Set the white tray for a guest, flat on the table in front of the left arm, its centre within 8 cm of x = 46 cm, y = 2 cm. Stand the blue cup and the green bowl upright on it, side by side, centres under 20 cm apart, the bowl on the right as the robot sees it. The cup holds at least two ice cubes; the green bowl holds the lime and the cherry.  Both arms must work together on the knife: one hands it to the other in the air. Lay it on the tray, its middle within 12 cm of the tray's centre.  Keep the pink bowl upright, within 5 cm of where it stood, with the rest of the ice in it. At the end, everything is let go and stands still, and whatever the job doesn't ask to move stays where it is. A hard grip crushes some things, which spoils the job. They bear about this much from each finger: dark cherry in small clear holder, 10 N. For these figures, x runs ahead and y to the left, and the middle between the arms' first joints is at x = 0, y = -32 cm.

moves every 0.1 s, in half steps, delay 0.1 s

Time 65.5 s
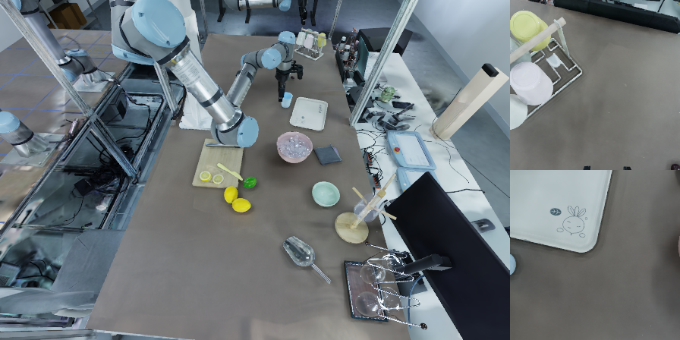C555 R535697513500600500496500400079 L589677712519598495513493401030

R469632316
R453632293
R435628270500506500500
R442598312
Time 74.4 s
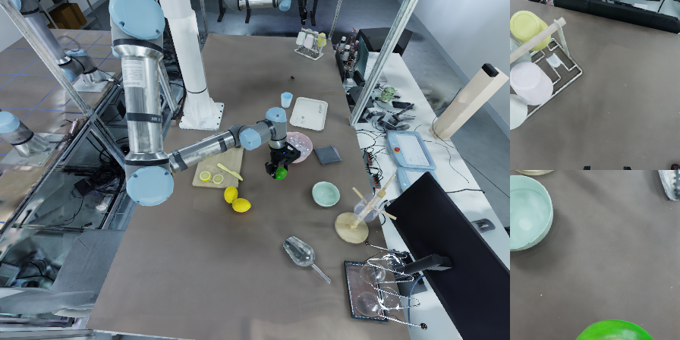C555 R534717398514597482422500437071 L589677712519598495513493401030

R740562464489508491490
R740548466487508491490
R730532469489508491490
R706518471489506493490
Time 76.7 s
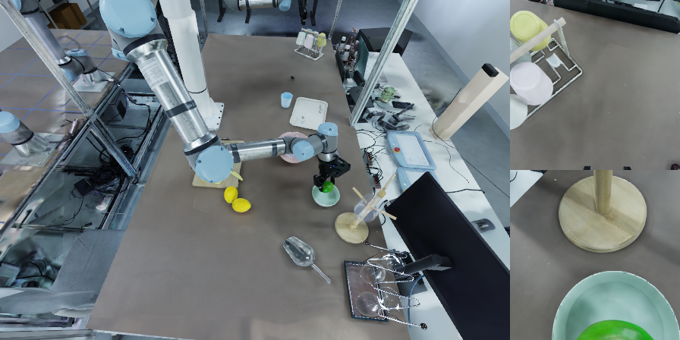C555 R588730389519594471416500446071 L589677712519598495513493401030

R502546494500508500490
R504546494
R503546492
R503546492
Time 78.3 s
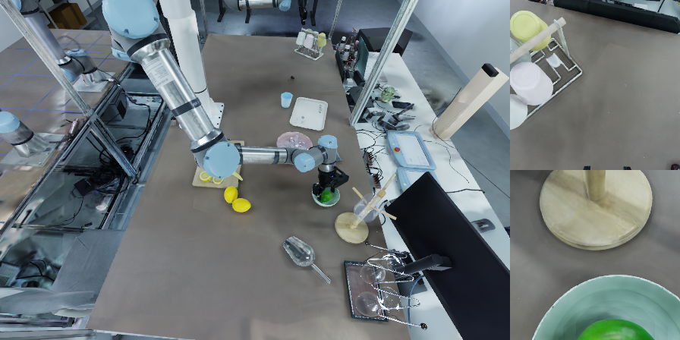C555 R590744385517594470414500449082 L589677712519598495513493401030

R498502502
hold
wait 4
R490470505504502500500
R479440512506502500500
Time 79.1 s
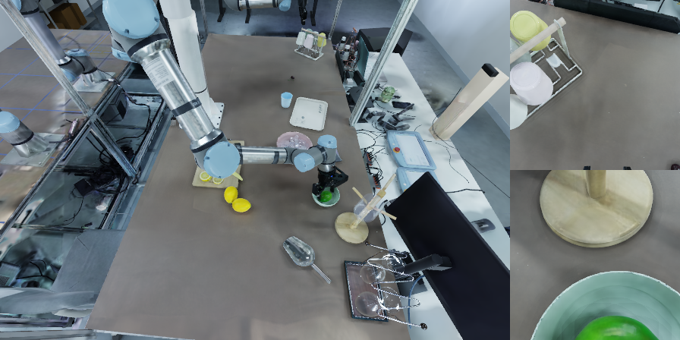C555 R590744386517594470414500449082 L589677712519598495513493401030

R469432508518508495500
R460430501529514492500
R453438493537518487500
R451446488543520485500
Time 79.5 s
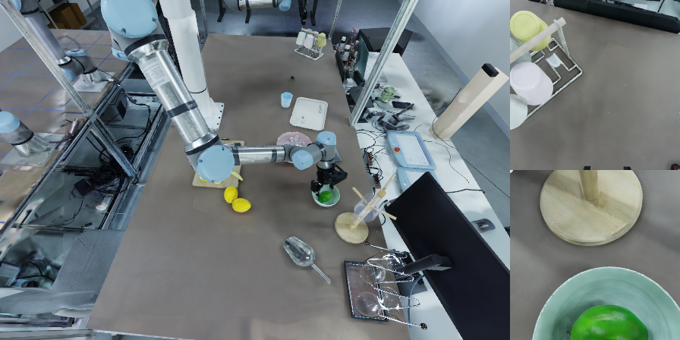C555 R587738387518595476413504452082 L589677712519598495513493401030

R449450484547522485500
R447452482549522484500
R447454482549522484500
R447454482549522484500
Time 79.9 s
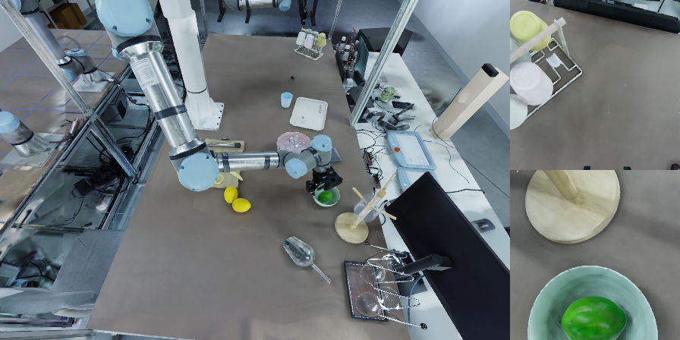C555 R581732385523597492409518462082 L589677712519598495513493401030

R459464485537518489460
R471474490525512492460
R483484493516508495460
R492492495508504497490
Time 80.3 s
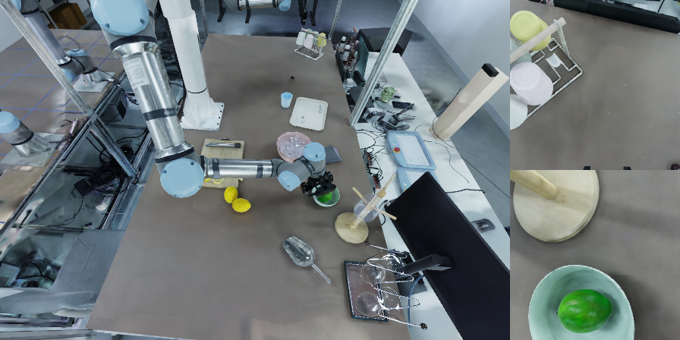C555 R575728384528596506408528473076 L589677712519598495513493401030

R496496496504502498460
R500498496502500500468
R500498498500500500482
R500498498500500500483
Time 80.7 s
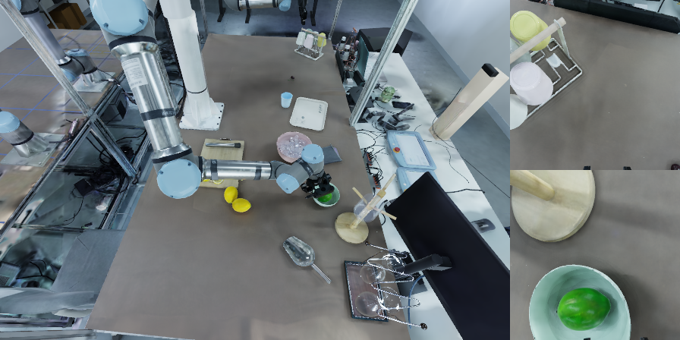C555 R575727384529595508408530474038 L589677712519598495513493401030

R500500498500500500491
hold
hold
hold
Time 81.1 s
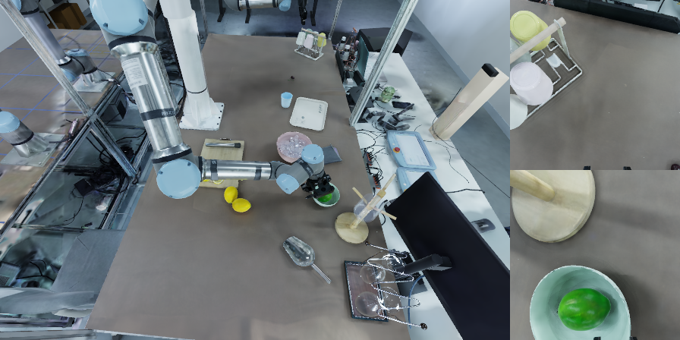C555 R575727383529595508408530475025 L589677712519598495513493401030

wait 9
L502502496
L505506488500496502500
L512512471500492502500
L522520450500488504500
L531530428498482506500
L537540403498478506500
L543548381499472508500
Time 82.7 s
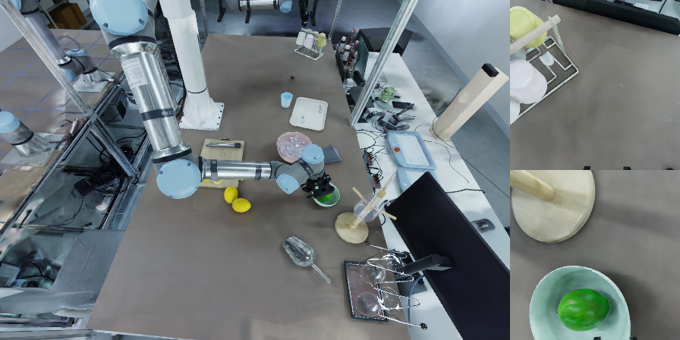C555 R575727383529595508408530474025 L592679707518598496517493402030

L546558356499468508500
L546566334499464508500
L543574312499460510500
L539582293499456510500
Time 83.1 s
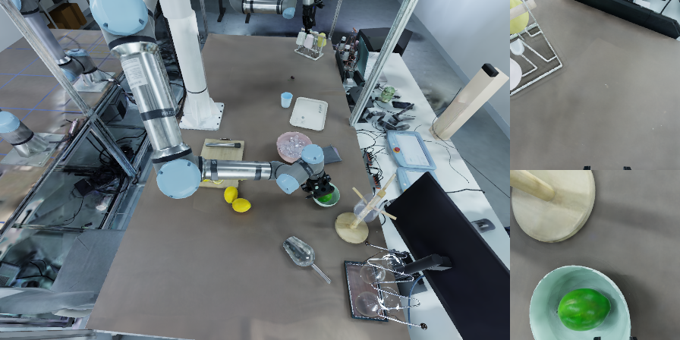C555 R575727383529595508408530474025 L597686691515599497530493405030

L530588275499454510500
L520594258499452510500
L512572311501462508500
L503574299500462506500
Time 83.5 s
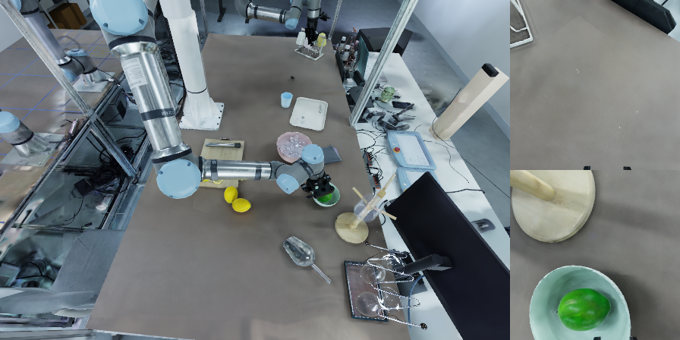C555 R575727383529595508408530474025 L601696666511599499547494412030

L492578286500460506500
L478586259498456506500
L480570305498464506500
L469572292498462506500
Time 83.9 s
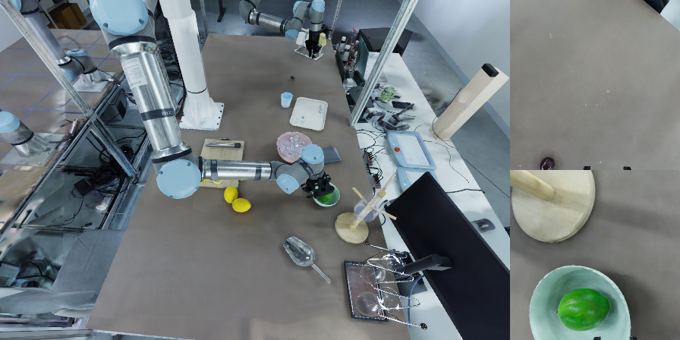C555 R575727383529595508408530474025 L601705641508600501561495421030

L456574281498460506500
L440580258498456506500
L450562305498464504500
L437564296498462504500
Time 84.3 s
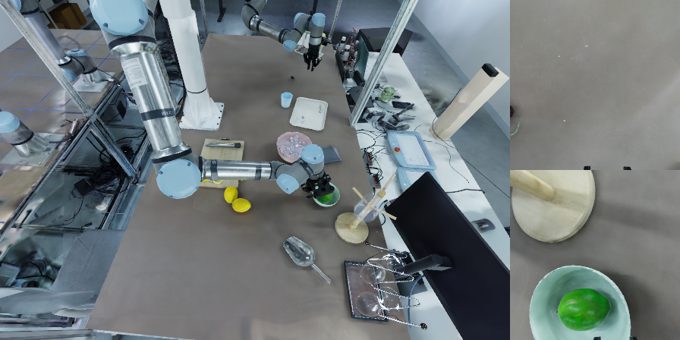C555 R575727383529595508408530474025 L596714615506600501574497433030

L427562293498462504500
L414564280498460504500
L403562270498458504500
L396558277498458504500
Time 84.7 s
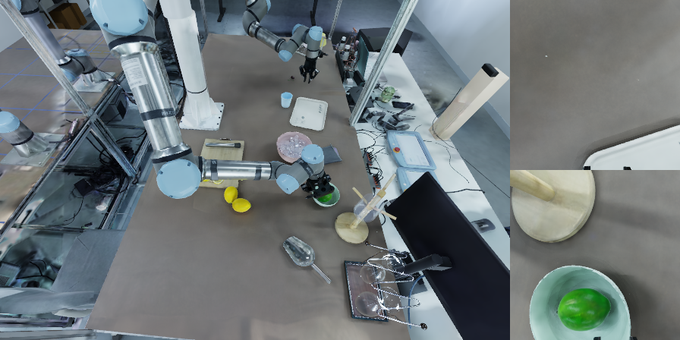C555 R575727383529595508408530474025 L588721590504600501584498445030

L394552289498460504500
L396544309498464504500
L404538333498468504500
L414530360498474504500
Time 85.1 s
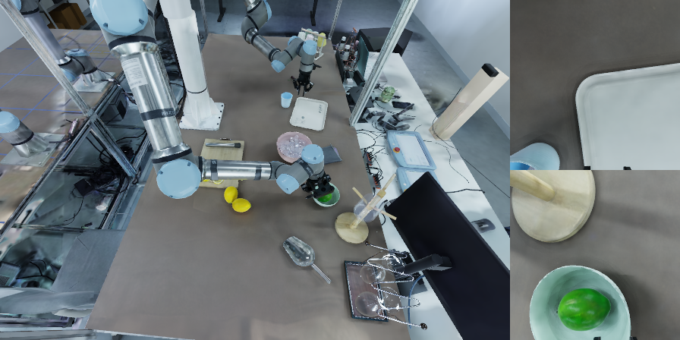C555 R575727383529595508408530474025 L576728565502600501592499460030

L430524389498478504500
L448516420498484502500
L466510448500490502500
L480506469
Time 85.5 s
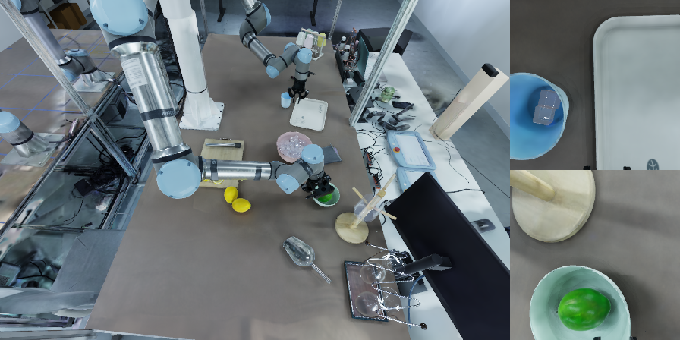C555 R575727383529595508408530474025 L567731551500600500595500469030

L489502483
L495502492
L498500496
hold
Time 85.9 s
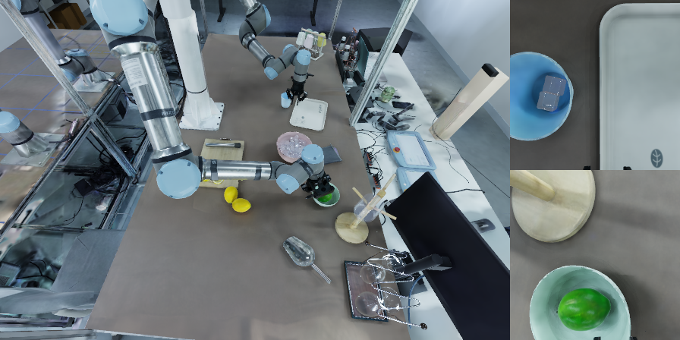C555 R575727383529595508408530474025 L565731548500600500596500471030

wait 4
L502530500
L504584502
L504610504
L502598504
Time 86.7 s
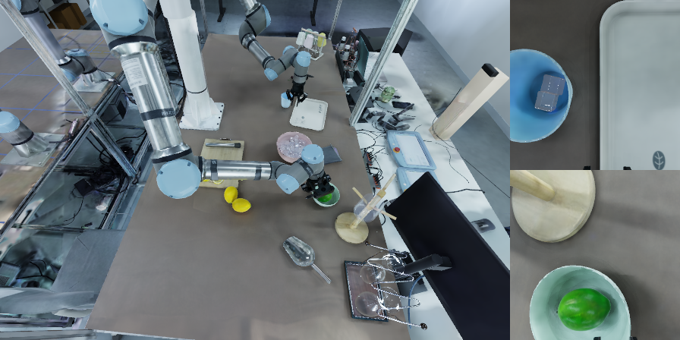C555 R575727383529595508408530474025 L565735548500600501596501471030

L500570502
L500540502
L500520500
L500508500
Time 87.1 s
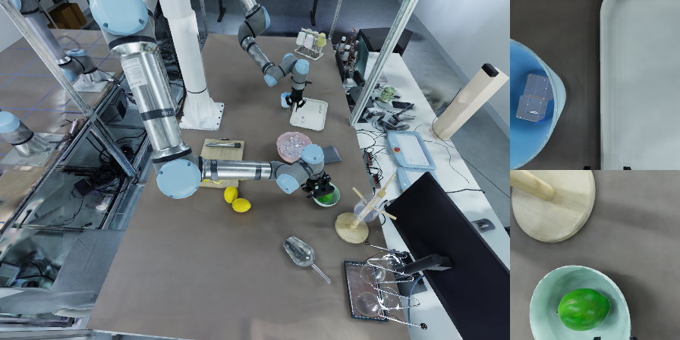C555 R575727383529595508408530474025 L566745548500600501596501471030

hold
hold
hold
hold
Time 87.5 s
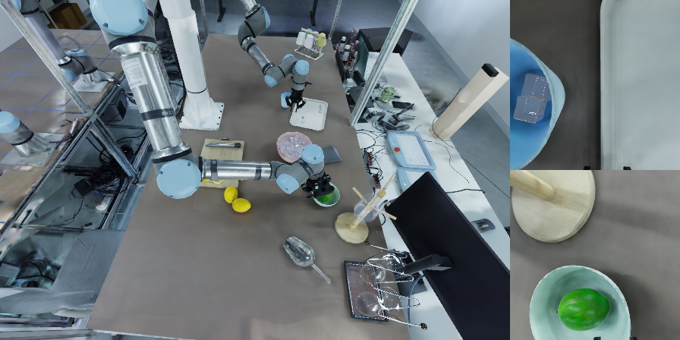C555 R575727383529595508408530474025 L566745548500600501596500471030

L500502500
L500504500
L500506500
L500506500
L500506500
L500506500
L500506500
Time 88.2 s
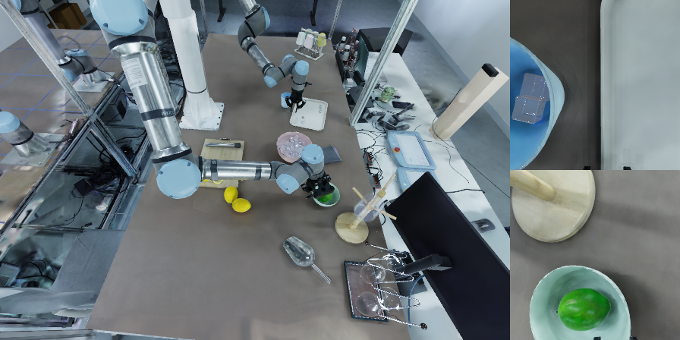C555 R575727383529595508408530474025 L566746548500600500596500471030

L500506500
L500506500
L500508500
L500506500
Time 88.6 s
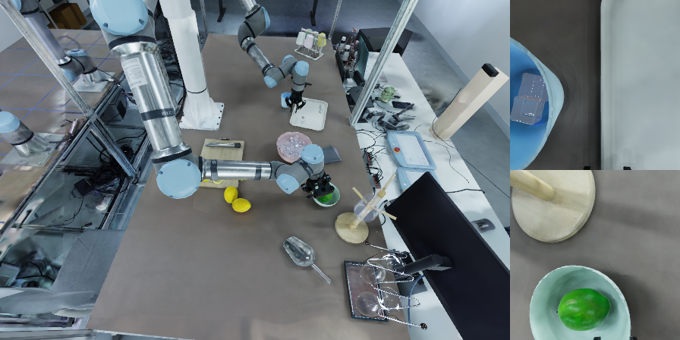C555 R575727383529595508408530474025 L566747548500600500596500471030

L500506500
L500504500
L500504500
hold
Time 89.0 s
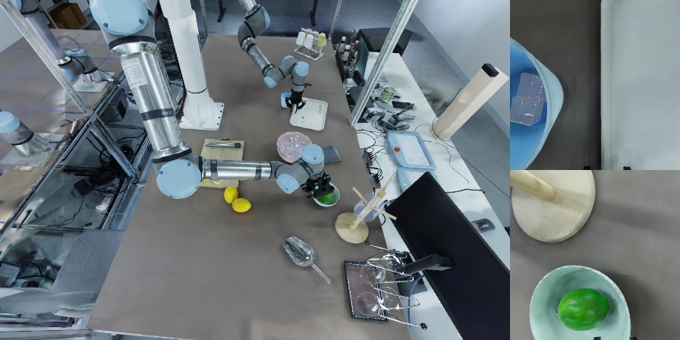C555 R575727383529595508408530474025 L566748548500600500596500471030

L500504498
hold
hold
L500502500
L500502500
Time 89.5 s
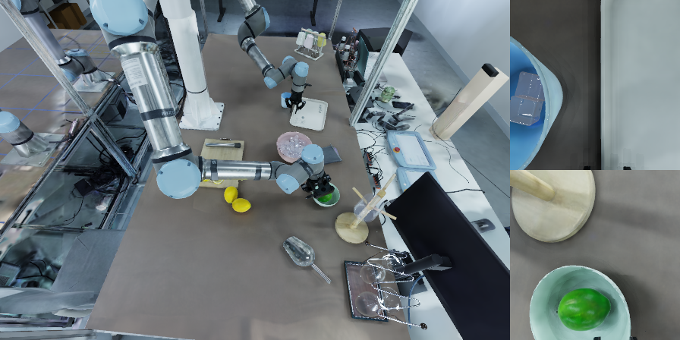C555 R575727383529595508408530474025 L566748548500600500596500471030

L500504500
hold
hold
L500504500
hold
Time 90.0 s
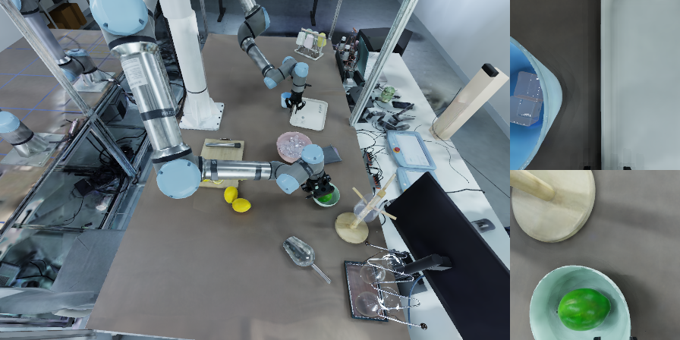C555 R575727383529595508408530474025 L566749548500600501596500471030

hold
L500502500
L500502500
L500502500
L500504500
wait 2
L500504500
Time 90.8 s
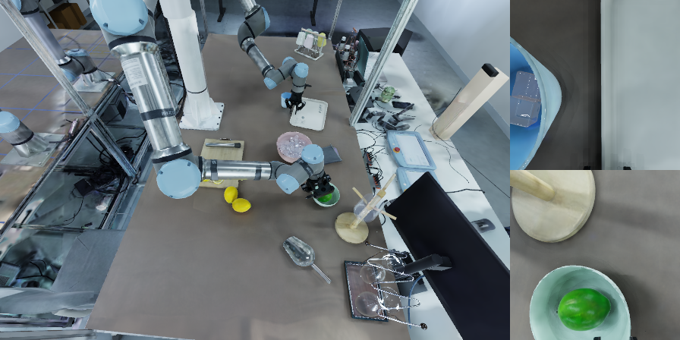C555 R575727383529595508408530474025 L566750548500600501596500471030

hold
hold
L500502500
L500502500
L500502500
L500504500
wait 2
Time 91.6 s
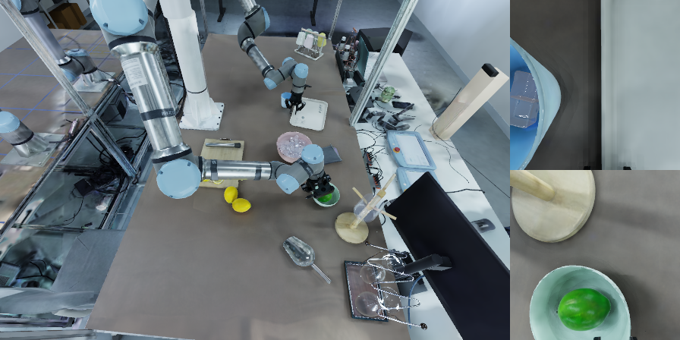C555 R575727383529595508408530474025 L566750548500600501596500471030

L500504500
hold
hold
L500500500
hold
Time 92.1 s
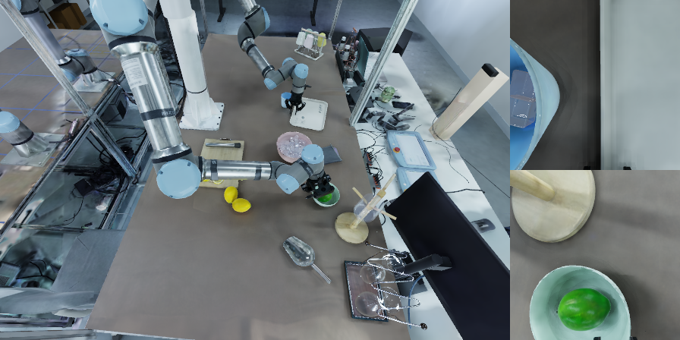C555 R575727383529595508408530474025 L566751548500600500596500471030

L500498500
L498496502
L498496502
L498494502
L498494504
L500496506500500500470
L500498506500500500470
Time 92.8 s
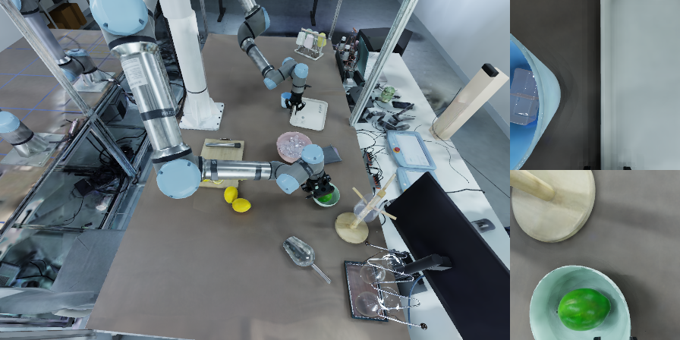C555 R575727383529595508408530474025 L565750548500600500596500471030

L500498506500500500470
L500498506
L500498504500500500482
L502500504500500500489
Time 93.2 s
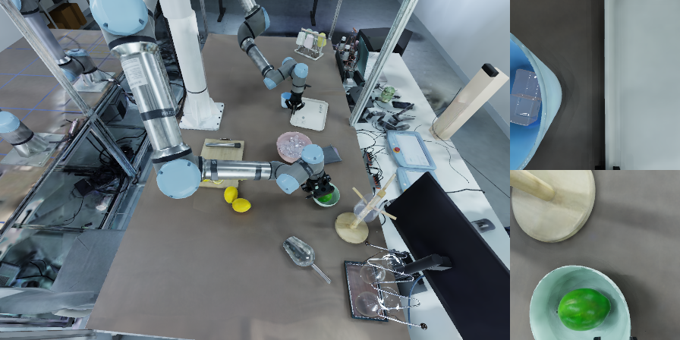C555 R575727383529595508408530474025 L565750548500600500596500471011

L502500504500500500489
L502500502500500500489
hold
hold
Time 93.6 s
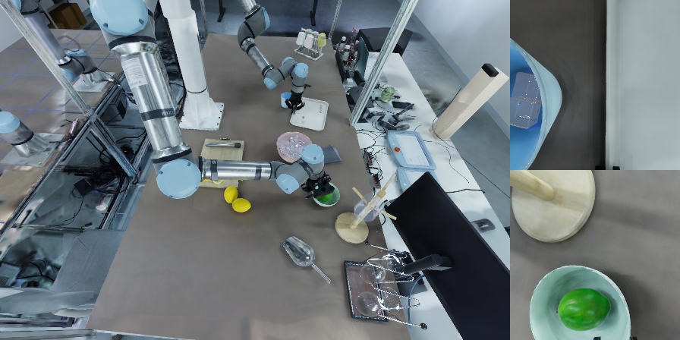C555 R575727383529595508408530474025 L566750548500600500596500471011

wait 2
L500482500495500486490
L502464498492500471490
L504446498487500457490
L502434496484500449490
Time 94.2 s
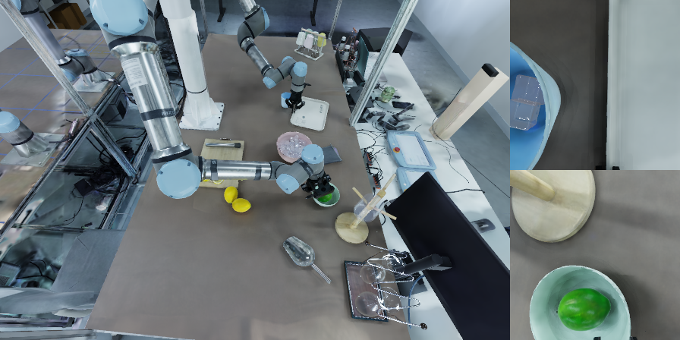C555 R575727383529595508408530474025 L566748549505600499595495471010

L502426496482500445491
L502422496482500441492
L500420496482500441493
L500418496482500441495
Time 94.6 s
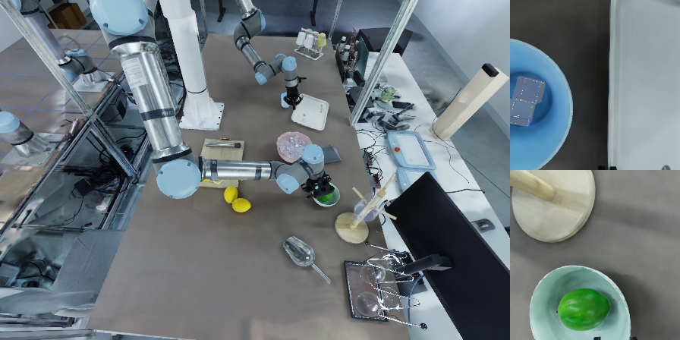C555 R575727383529595508408530474025 L567740548527596492592472471005

L500408496482498447495
L500396496485498453500
L485380511488492467496
L470368526492486478496
